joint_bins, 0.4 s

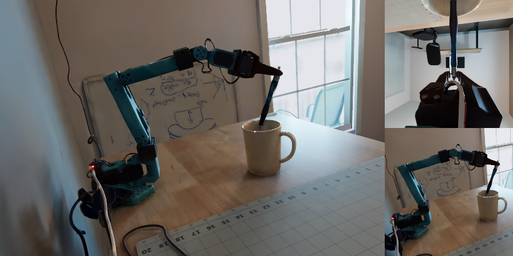R joints 18 -16 8 29 -87, 288 -98 201, 89 -28 -37, 31 95 0, 11. Camera -61 -523 274, 34 89 -29, 91 -39 -14

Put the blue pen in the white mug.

129 133 160 100 128 0
